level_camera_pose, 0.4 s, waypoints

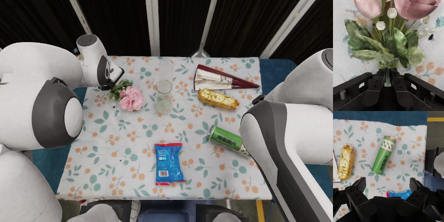R 270 549 161, 2 100 -1, -6 -1 -100, 85. L -271 832 466, 0 100 0, -51 0 -86, 6. Camera 854, 0 93 37, 100 -1 0
R567637290502600499494499400085 L432708366500600500449500414006

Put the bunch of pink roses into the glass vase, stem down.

L441670363530594485454500411000
